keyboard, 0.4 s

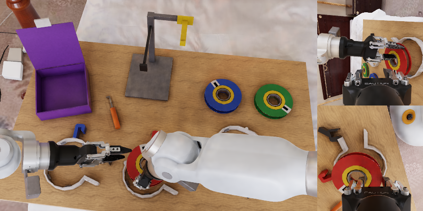R -52 902 217, -30 95 9, -49 -7 -87, 43. L -89 787 247, 89 43 16, -43 90 -4, 53. Camera 1072, 0 90 44, 100 0 0

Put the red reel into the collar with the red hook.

R> a1 f13 i2 q1 l2 x43
